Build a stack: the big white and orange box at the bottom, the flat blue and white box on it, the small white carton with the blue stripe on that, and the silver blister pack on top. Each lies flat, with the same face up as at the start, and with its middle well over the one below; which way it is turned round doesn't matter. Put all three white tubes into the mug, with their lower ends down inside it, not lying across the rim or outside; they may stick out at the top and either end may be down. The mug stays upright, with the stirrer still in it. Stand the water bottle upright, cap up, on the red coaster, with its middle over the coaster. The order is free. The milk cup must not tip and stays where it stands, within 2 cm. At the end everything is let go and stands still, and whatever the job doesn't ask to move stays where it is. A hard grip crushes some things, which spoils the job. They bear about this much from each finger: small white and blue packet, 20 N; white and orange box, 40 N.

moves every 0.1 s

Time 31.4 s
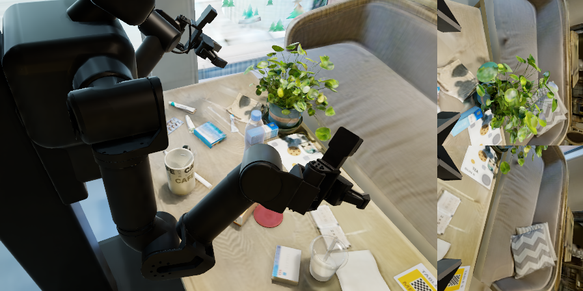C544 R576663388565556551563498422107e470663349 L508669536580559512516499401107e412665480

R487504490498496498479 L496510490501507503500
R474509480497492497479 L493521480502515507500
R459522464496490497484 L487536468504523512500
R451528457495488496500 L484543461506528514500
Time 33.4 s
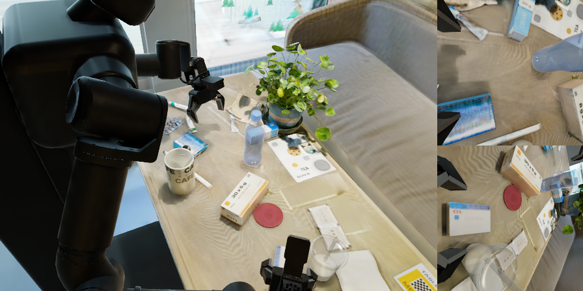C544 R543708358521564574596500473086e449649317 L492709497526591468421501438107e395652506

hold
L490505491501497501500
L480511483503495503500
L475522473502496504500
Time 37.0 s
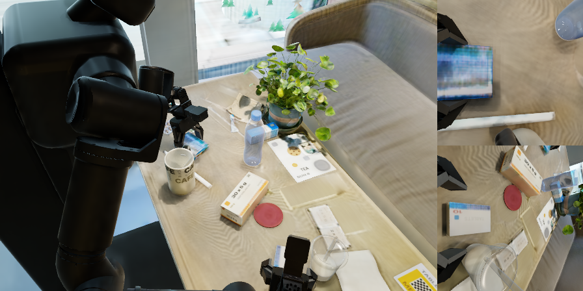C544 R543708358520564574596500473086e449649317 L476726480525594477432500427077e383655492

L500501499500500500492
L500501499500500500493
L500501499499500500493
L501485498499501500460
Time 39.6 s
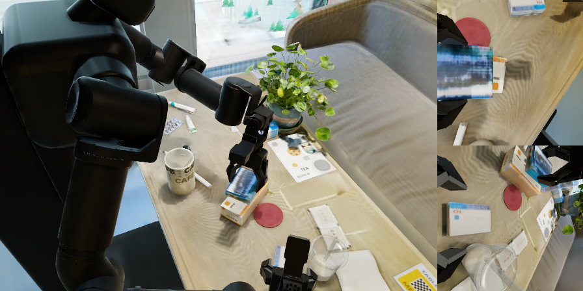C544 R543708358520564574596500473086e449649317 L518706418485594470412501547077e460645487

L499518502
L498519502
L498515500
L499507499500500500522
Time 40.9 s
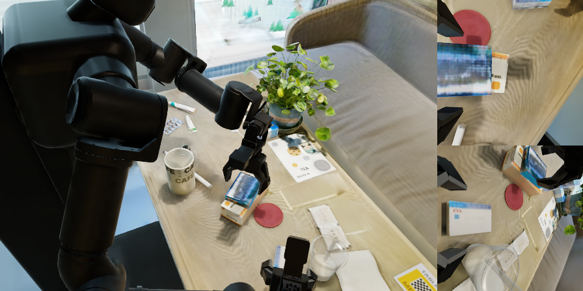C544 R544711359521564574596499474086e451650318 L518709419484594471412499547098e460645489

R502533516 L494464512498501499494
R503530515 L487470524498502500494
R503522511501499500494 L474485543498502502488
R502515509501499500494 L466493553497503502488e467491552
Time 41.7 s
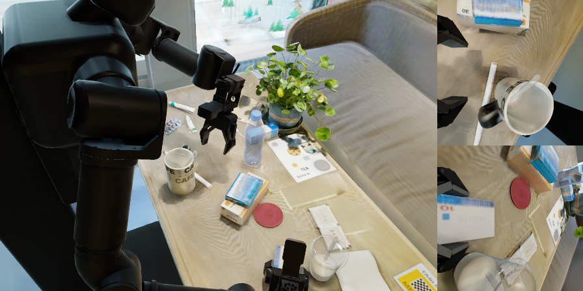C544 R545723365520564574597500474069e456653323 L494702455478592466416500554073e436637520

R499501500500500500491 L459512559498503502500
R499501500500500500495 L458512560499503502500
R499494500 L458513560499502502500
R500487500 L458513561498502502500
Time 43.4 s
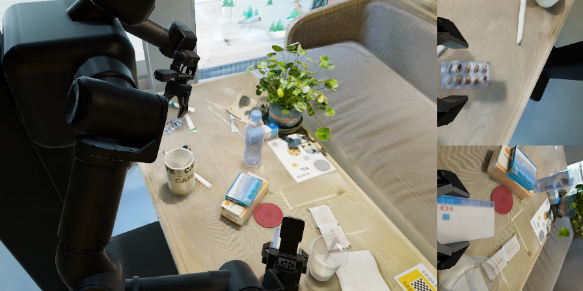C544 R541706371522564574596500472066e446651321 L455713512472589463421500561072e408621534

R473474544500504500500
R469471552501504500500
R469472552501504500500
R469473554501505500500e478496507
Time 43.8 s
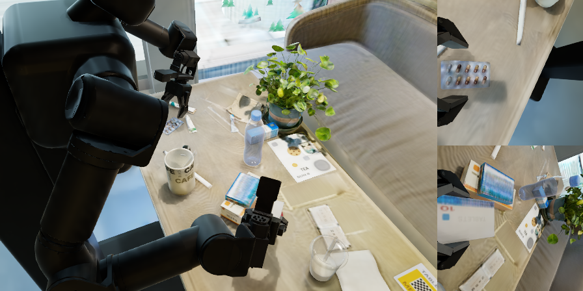C544 R530696390527564571593500464066e435651326 L455713512472589463421500561072e408621534

R469474555501505499500e484496505
R470481555501505500500
R474486555501506500500
R481499547502505500500e500507513
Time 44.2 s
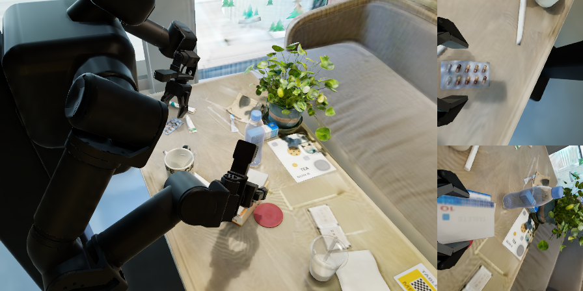C544 R521690410535564568589499455066e429652331 L455713512472589463421500561072e408621534

R487509540502504500500e504506508
R492521521
R496522511
R499515502
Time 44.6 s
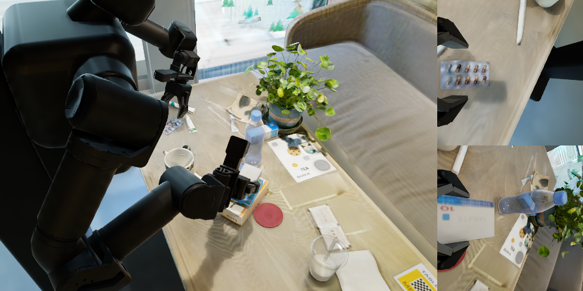C544 R518696418536564568588500453066e430653333 L455713512472589463421500561072e408621534

R499505501e504499494
Re505499494
hold
hold
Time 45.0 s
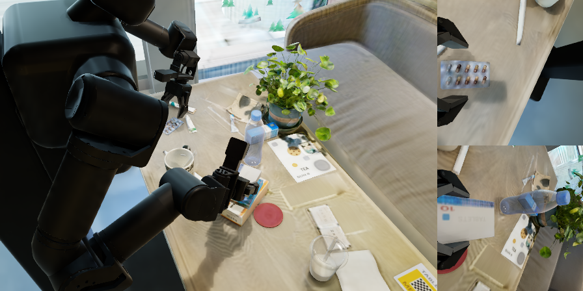C544 R518697418536564568588500453066e431653331 L455713512472589463421500561072e408621534

hold
R501509501
R501518500
R499520499
R499515499e508498490
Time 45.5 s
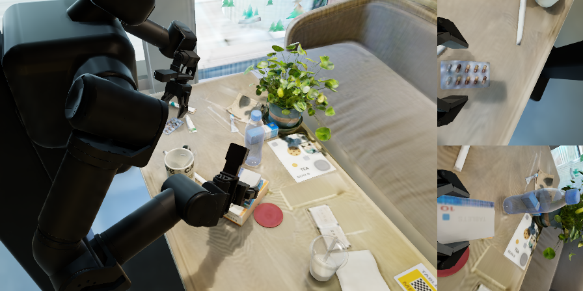C544 R518703418536564568588500453066e431653331 L455713512472589463421500561072e408621534

R500508500500500501522e511498488
R500502499500500500522
R500499500500500500516
R499500500500500500505e502499497
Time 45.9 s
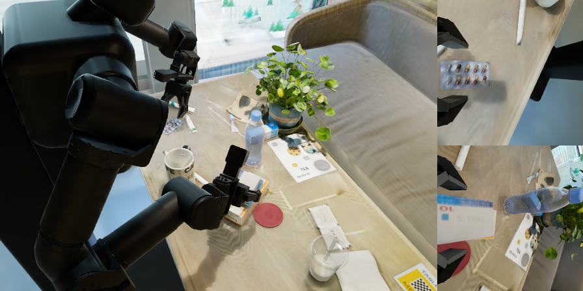C544 R518704418536564568588500453087e433652329 L455713512472589463421500561072e408621534

hold
hold
hold
hold
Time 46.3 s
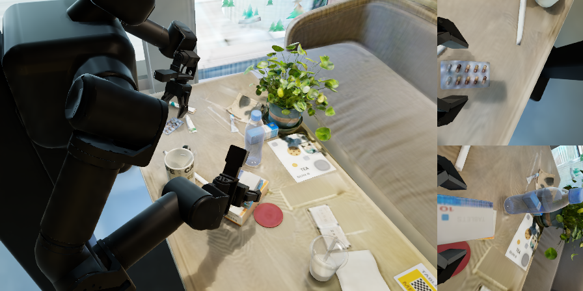C544 R518704418536564568588500453087e434652328 L455713512472589463421500561072e408622534

R500484499 L495507498500500500488
R500468499 L490515495500499500488
R500460483502500499482 L489521494500499501492
R499462466502500499482 L492523495
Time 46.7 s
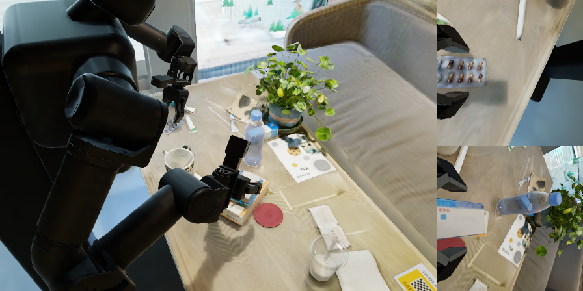C544 R517691415536562570588501453079e432649325 L452720510472589463421500561060e407623534

R499475447500500499486e479468469 L496519495
R500482440e475463470 L497514497
R500492446499501499500 L498507499
R500495459 L499502500
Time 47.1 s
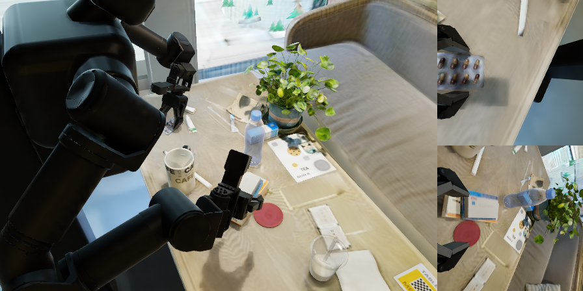C544 R517684395537561571589500454070e424638316 L451725509472588463421500561060e408626532

R499500478
R500501490
hold
hold
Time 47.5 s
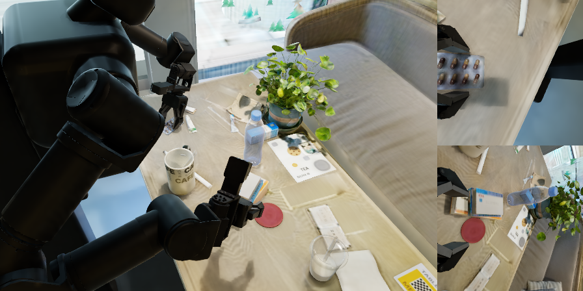C544 R517684391537561570588500453070e422636315 L451725509472588463421500561060e409626532

L500501500
L501502500
L501503499
L500503499
L500503500
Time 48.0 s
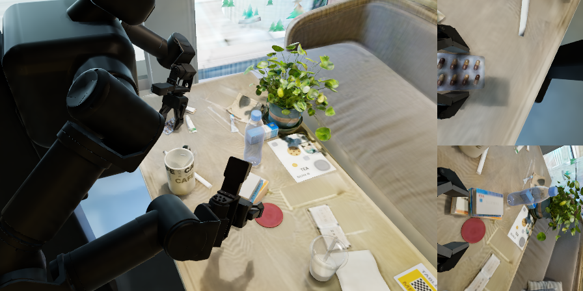C544 R517684391537561570588500453070e422636315 L451725509472588463421500561060e409627532

L500503500
L500503500
L500503500
L500503500
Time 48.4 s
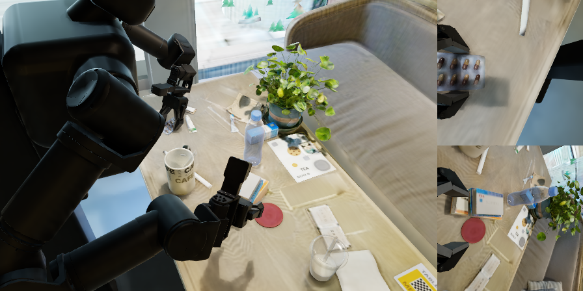C544 R517684391537561570588500453070e421636315 L451726509472588463421500561060e409627532

L500500500
hold
L500499500
hold
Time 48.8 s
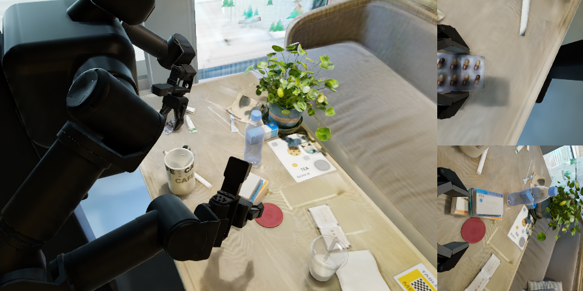C544 R517684391537561570588500453070e421636315 L451726509472588463421500561060e409627532

L499500500500500500489
L500501500500500500489
L499501501500500500492
hold
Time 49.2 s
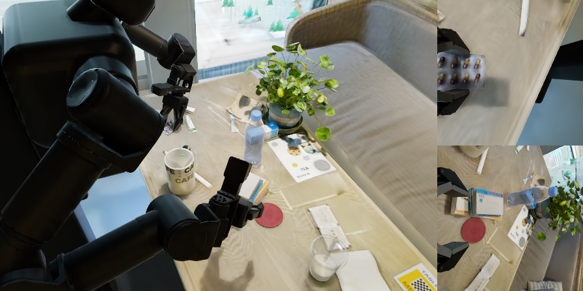C544 R517684391537561570588500453070e421636315 L451726509472588462421501561054e409627532

hold
hold
L499501500501500501506
L499501500502500502500
hold
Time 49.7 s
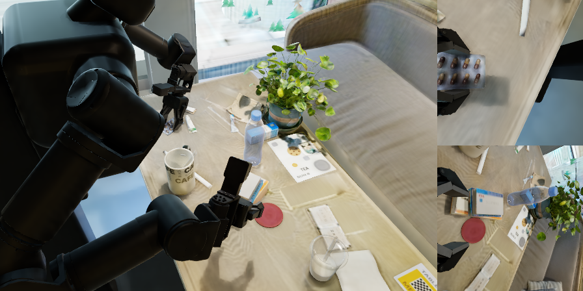C544 R517684391537561570588500453070e421636315 L451726509471588463420499561054e409627532

hold
hold
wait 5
L499493500
L499485500
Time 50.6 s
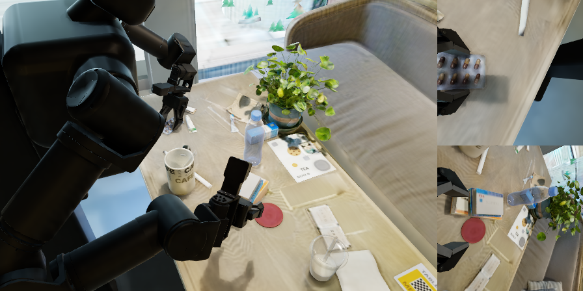C544 R517684391537561570588500453070e421636315 L451724509470588464421498561054e408626532

L501478499500498500500
L504475498500497499500
L505474496500494499500
L506475494500492500500
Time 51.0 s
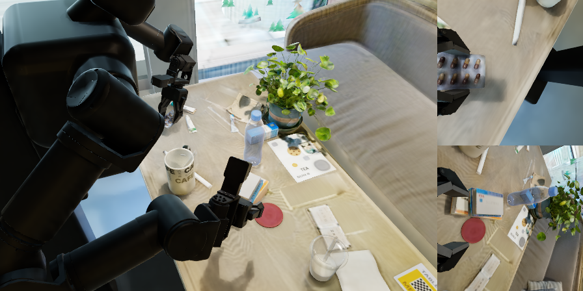C544 R517684391537561570588500453070e421636315 L452715507473588462417498555054e404620535

L503485496500495500500
L501495498
hold
hold
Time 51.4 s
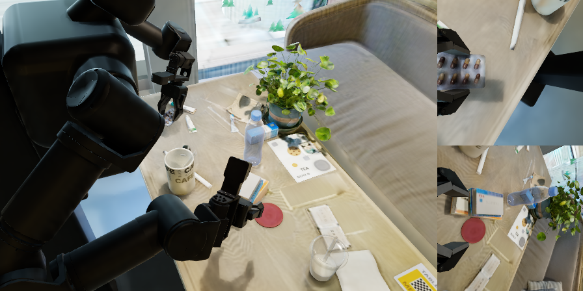C544 R517684391537561570588500453070e421636315 L452712507473588461415498553054e402617535

hold
L506485493500492500500
L510471486500485500500
L513461478500480499500
L514459473500476499500
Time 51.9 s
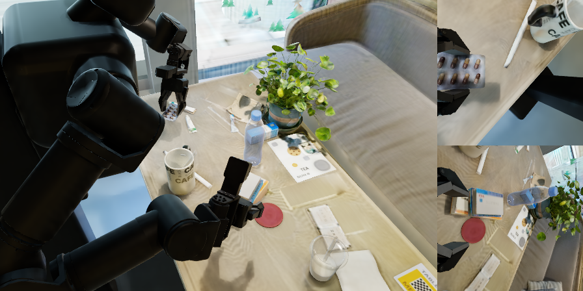C544 R517684391537561570588500453070e421636315 L457701500484588456405498530054e396609537

L515458470500476499500
L516459468500477500500
L519461466500479500500
L521462465500481499500
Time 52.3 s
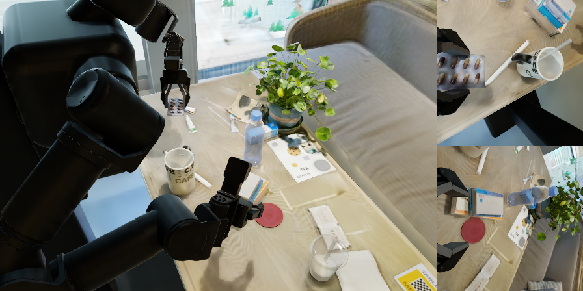C544 R517684391537561570588500453070e421636315 L464686488500588453400497496054e392600538

L523465463500484498500
L524467462500486499500
L527471458499491499500
L530474457500494498500
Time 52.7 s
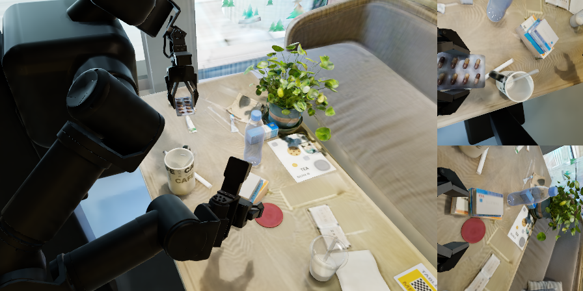C544 R517684391537561570588500453070e421636315 L473674473508589455403497476054e400607538

L532480455500498498500
L533483454e560551485
L533491454499505498500e563543480
L533496453498508498500
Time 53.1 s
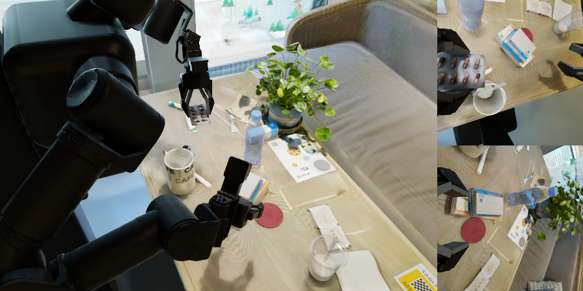C544 R517684391537561570588500453070e421636315 L486670455509588454402499479054e423624532

L532505457499510500500
L533509458500512500500
L533515460501513500500
L532518461501514500500
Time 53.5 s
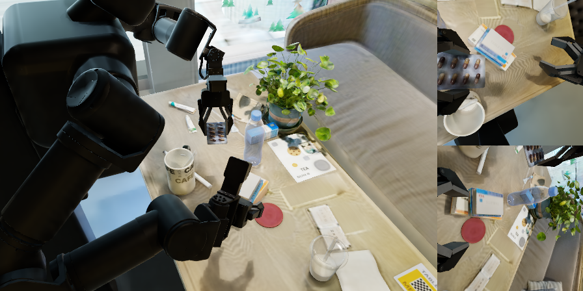C544 R517684391537561570588500453070e421636315 L498673440502588453400499493054e443628524

L531522464501514500500
L532525465500513500500
L531529467500512500500
L530531469501512500500
